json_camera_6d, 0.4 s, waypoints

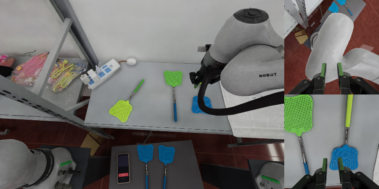R 269 -44 617, 3 42 91, 100 4 -5, 26. L -433 113 173, 34 47 82, 63 53 -56, 27. Camera 654, -3 -42 -91
{"right": {"position": [0.269, -0.044, 0.617], "rotation": [0.055, -0.907, 0.418, 0.998, 0.036, -0.055], "gripper": 0.026}, "left": {"position": [-0.433, 0.113, 0.173], "rotation": [0.698, -0.707, 0.112, 0.631, 0.532, -0.565], "gripper": 0.027}}

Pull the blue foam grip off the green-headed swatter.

{"right": {"position": [0.212, -0.039, 0.643], "rotation": [0.064, -0.909, 0.413, 0.998, 0.047, -0.052], "gripper": 0.027}, "left": {"position": [-0.426, 0.118, 0.163], "rotation": [0.725, -0.680, 0.108, 0.602, 0.549, -0.579], "gripper": 0.027}}
